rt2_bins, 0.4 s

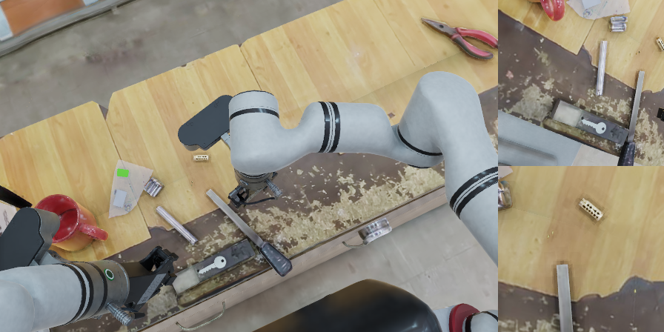R 324 -53 64, 2 0 -100, 28 -96 0, 40. L 233 121 219, 0 -35 -94, 44 -84 32, 0. Camera 135 44 911, 27 -13 -95, -43 -90 0

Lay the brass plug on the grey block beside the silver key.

0 135 132 129 127 130 127 91 128 128 128 128 128 128 255
